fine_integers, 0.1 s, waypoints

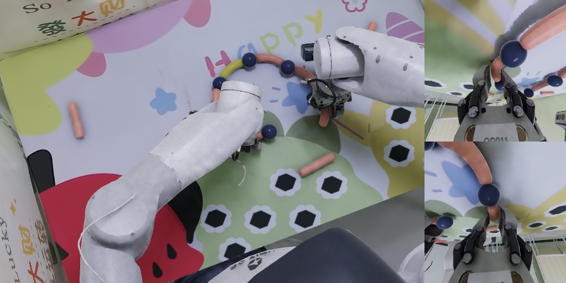R 383 -306 34, -12 0 -99, -27 -96 3, 19. L 391 -131 19, 0 -17 -99, 86 -51 9, 20. Camera 136 64 1282, 21 -8 -97, -37 -93 0
38260,-30643,3433,30883,-4237,-1821,1919,39091,-13064,1854,26036,14716,-1322,2023

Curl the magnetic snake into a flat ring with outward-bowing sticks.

38152,-30760,3335,30844,-4203,-1792,588,39263,-13099,1970,26070,14649,-1199,560
